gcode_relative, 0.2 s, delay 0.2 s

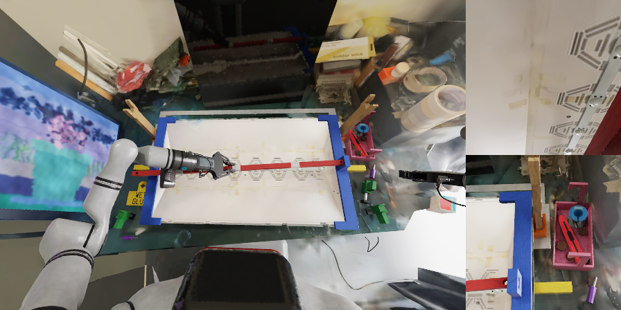R 279 -432 243, 34 0 -94, -1 -100 -1, 31. L 333 44 119, 5 -79 -61, 100 6 0, 16. Camera 146 -4 750, 35 6 -94, 2 -100 -6

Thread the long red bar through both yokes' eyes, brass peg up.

T1 G91 G1 X0.0 Y0.0 Z0.0 A0.0 B0.0 C0.0 S31.8
T2 G91 G1 X1.4 Y-20.8 Z-0.8 A0.1 B0.1 C0.0 S0.0
